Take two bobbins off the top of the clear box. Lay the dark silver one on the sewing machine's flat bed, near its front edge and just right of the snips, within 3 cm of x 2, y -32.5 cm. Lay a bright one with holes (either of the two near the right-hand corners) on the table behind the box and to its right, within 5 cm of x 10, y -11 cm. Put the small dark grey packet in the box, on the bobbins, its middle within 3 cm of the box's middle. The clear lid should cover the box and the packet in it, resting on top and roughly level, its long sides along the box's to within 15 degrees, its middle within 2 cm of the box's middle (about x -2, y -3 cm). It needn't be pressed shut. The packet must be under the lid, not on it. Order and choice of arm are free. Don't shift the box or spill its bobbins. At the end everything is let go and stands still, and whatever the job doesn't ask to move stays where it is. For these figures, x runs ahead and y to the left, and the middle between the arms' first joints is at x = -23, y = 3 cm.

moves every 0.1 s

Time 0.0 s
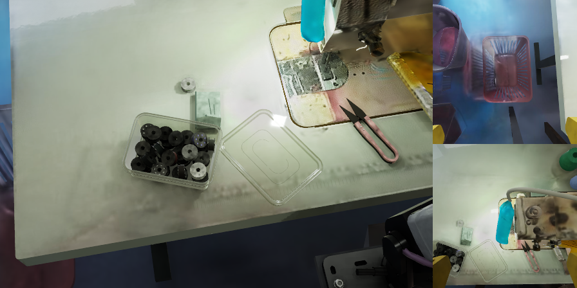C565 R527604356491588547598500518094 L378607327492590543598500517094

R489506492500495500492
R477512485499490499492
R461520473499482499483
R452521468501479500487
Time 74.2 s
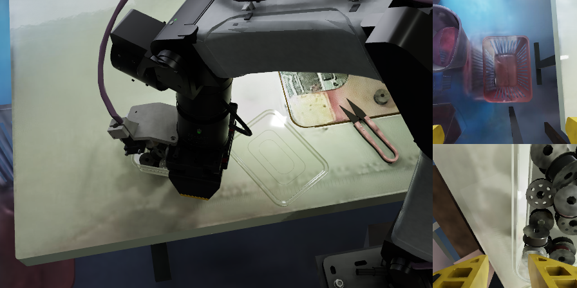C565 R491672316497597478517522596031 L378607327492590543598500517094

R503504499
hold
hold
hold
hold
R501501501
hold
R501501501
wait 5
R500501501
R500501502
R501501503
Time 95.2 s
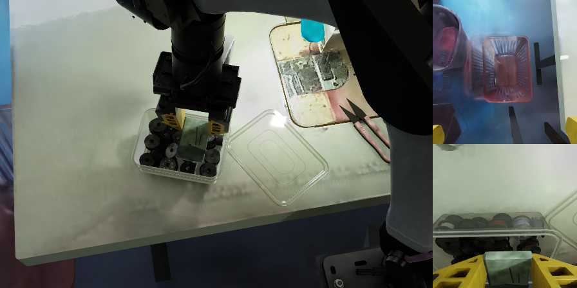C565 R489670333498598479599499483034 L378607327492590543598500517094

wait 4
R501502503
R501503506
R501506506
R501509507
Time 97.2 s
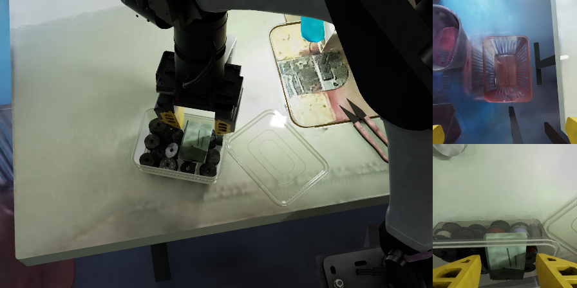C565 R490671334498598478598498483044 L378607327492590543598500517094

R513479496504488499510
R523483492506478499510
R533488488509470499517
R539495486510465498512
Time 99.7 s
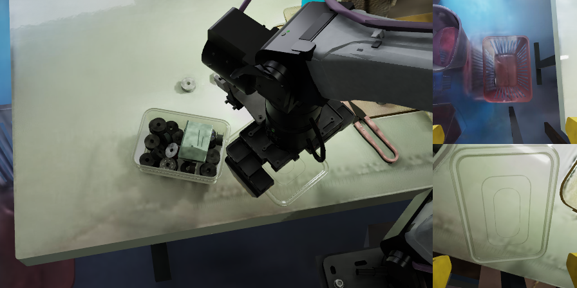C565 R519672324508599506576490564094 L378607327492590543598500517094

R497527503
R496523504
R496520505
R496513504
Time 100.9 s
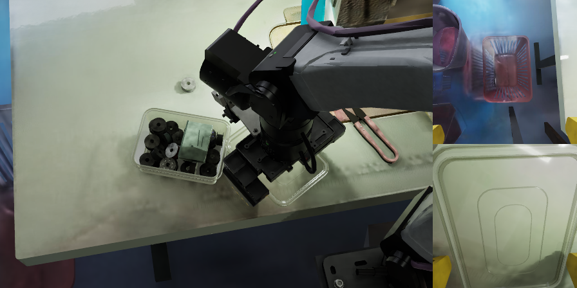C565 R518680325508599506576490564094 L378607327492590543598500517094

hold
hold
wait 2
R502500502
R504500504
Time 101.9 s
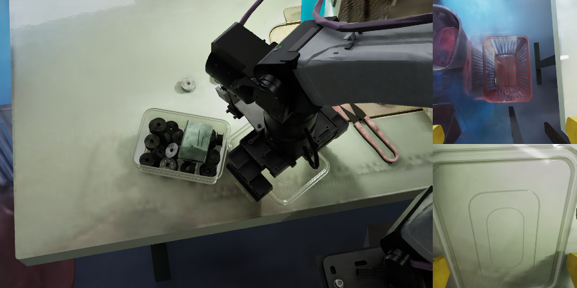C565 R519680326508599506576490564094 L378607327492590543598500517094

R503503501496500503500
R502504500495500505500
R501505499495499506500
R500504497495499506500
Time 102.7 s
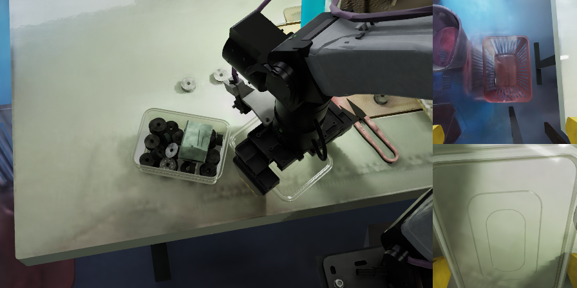C565 R520681327503600501577497564091 L378607327492590543598500517094

R504494496
R507487494498500501506
R507475495
R506465495
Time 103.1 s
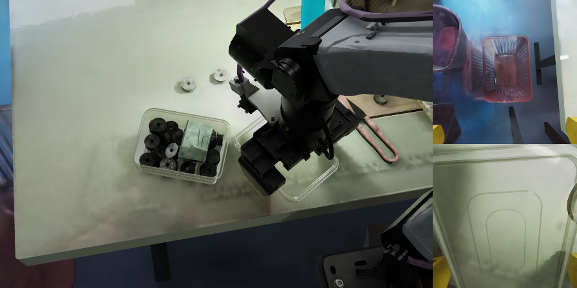C565 R522678326503600500577498564091 L378607327492590543598500517094

R502454497
R498447498
R485456498499491501500
R474468496498482500500
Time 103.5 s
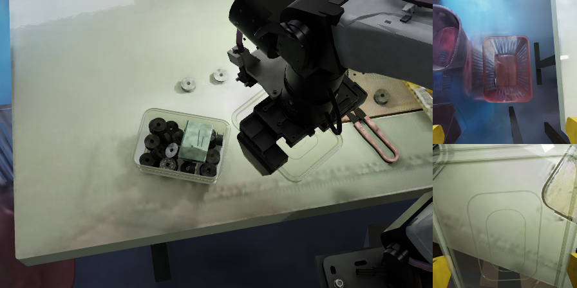C565 R519665328501600502575498567091 L378607327492590543598500517094

R461483495498473499500
R454492497498468499500
R449495500498467500500
R446494503499466501500
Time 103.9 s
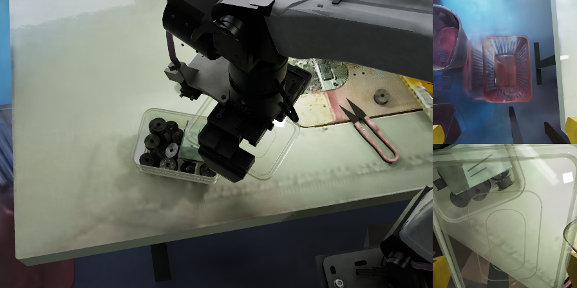C565 R505663328504600500550498587091 L378607327492590543598500517094

R448495503500467502500
R453497502500468502500
R466502501500477502500
R474507501500484502500
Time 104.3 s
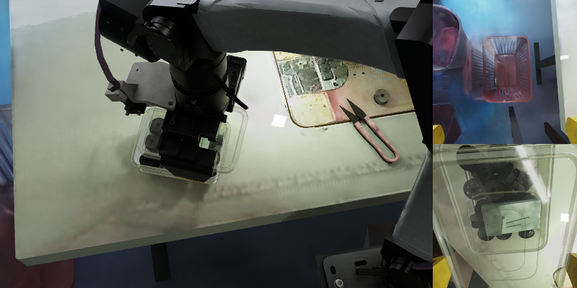C565 R492665329504600500523499597091 L378607327492590543598500517094

R483511500500491502500
R485514500500495503500
R488509501501497503500
R491505499500498503500
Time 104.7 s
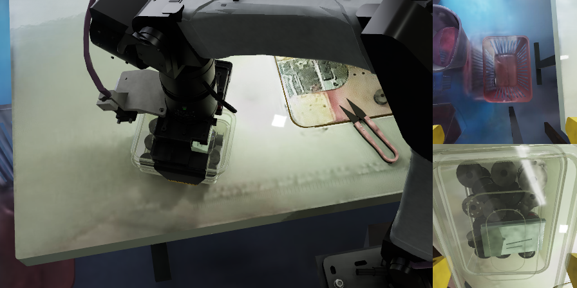C565 R489669330503600501519499598091 L378607327492590543598500517094

R494501497
R496500496
R497501495
R497501495
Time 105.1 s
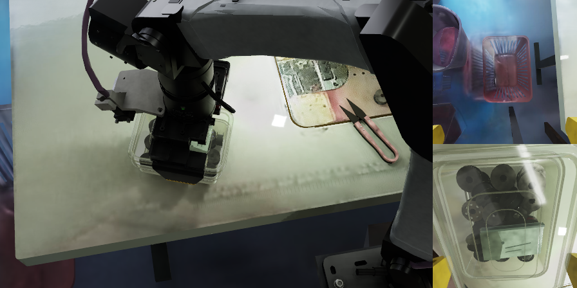C565 R489669330502600501518498598091 L378607327492590543598500517094

R498500495
R498500496
R499500498
hold
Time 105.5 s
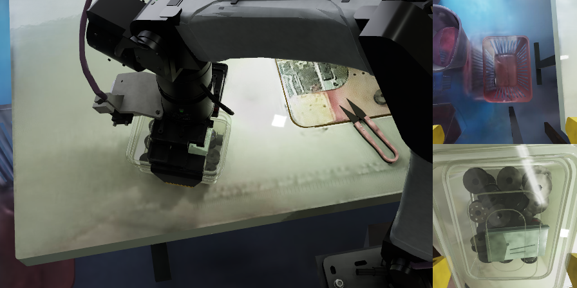C565 R488669329501600501517499599091 L378607327492590543598500517094

hold
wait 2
R501502501500502499500
R502504501500504499500
R501506501500504499500
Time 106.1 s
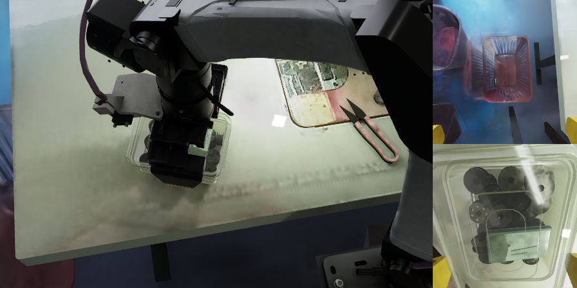C565 R488669329502600500518500598091 L378607327492590543598500517094

R501506501501503500500
R500507502
R500507502
R500507502
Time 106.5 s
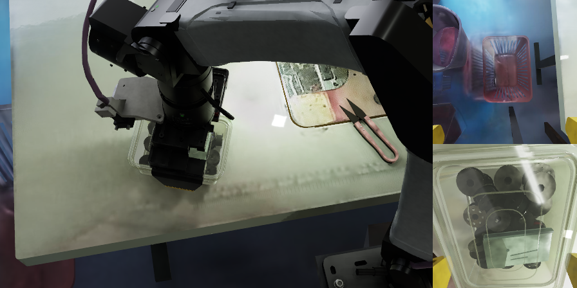C565 R488671329502600500518500598091 L378607327492590543598500517094

R500508502
R500506502
R501506501
R502505501
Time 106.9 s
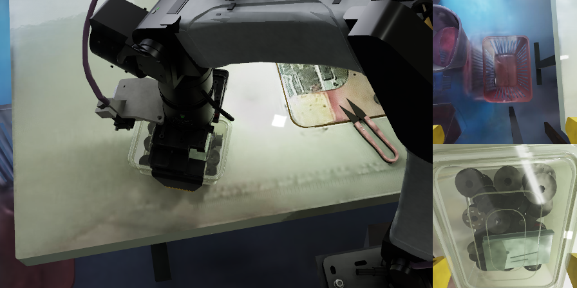C565 R488672329502600500518500598091 L378607327492590543598500517094

R502505501
R502505501
R502505501
R501504501
R501503501
hold
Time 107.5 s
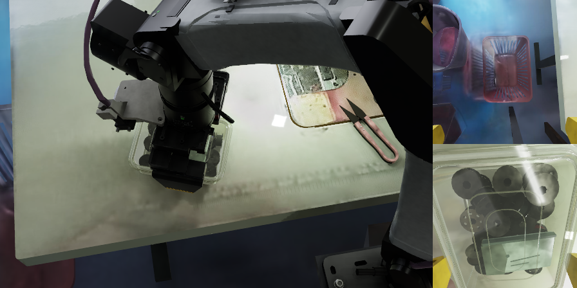C565 R488673329502600500519499598091 L378607327492590543598500517094

hold
R501500500500501499514
hold
hold
R500497501
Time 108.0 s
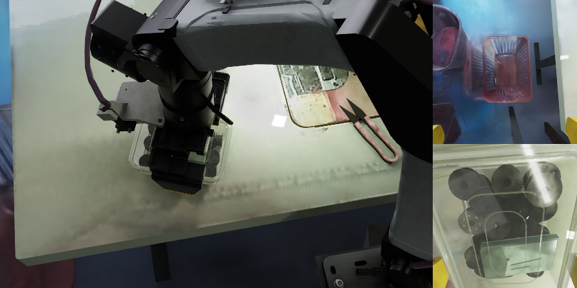C565 R489674329503600500520500598094 L378607327492590543598500517094

R499495501
R499495501
R499490501
R499486501
R498479502
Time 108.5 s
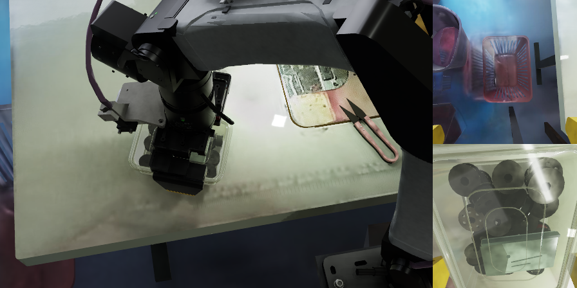C565 R489673328504600499520500598094 L378607327492590543598500517094

R497473502
R498462502
R500453501
R505444500
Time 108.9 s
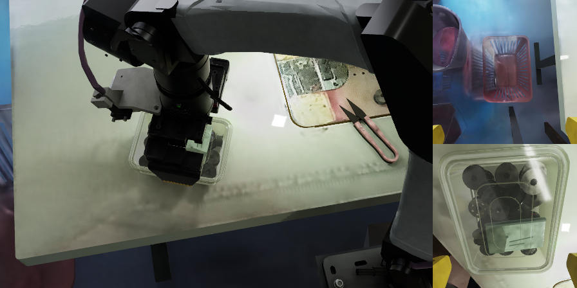C565 R488665329503600500520500598094 L378607327492590543598500517094

R510440498
R514446496
R516453496
R513469497
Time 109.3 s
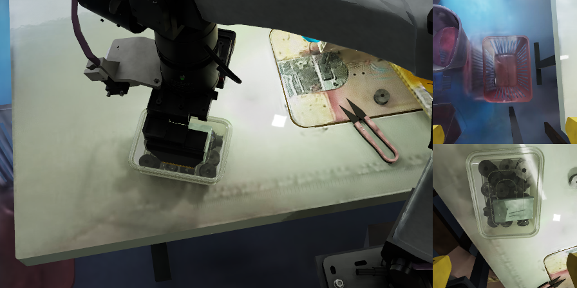C565 R490650328502600500520499598094 L378607327492590543598500517094

R510481498
R507489500
R504490502
R502490503
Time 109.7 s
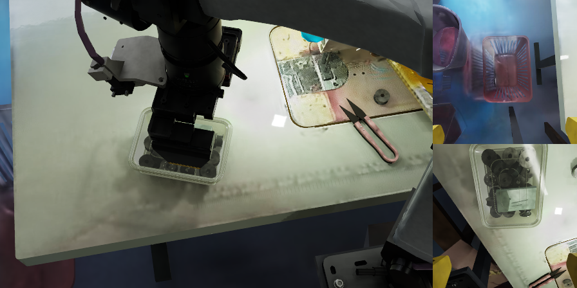C565 R492649327504600499520500598094 L378607327492590543598500517094

R501490503502499502500
R500490504502500503500
R499492503
R499496502
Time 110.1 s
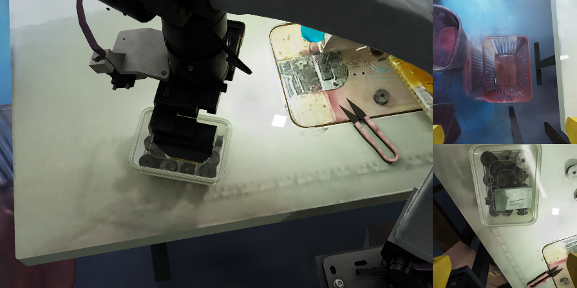C565 R492646327502600500520499598094 L378607327492590543598500517094

hold
hold
hold
hold
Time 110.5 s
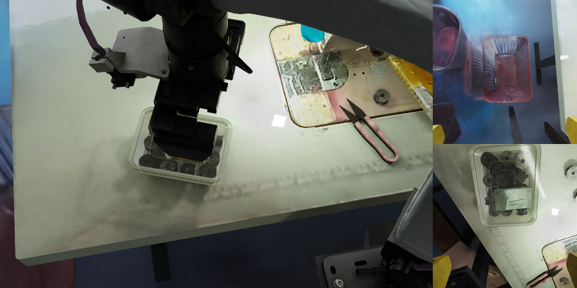C565 R492646327502600500520499598094 L378607327492590543598500517094

hold
hold
hold
hold
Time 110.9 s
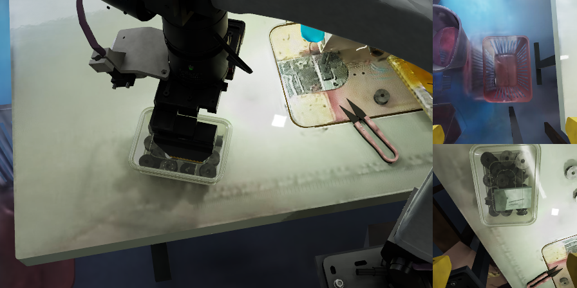C565 R492646327502600500520499598094 L378607327492590543598500517094

hold
hold
hold
hold
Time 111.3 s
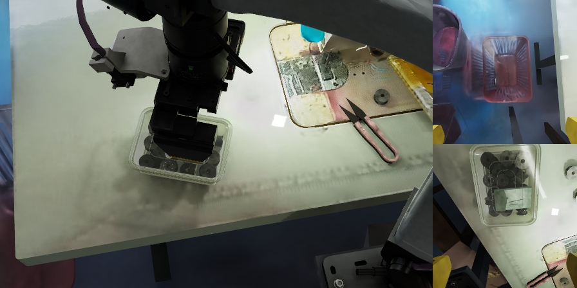C565 R492646327502600500520499598094 L378607327492590543598500517094

done
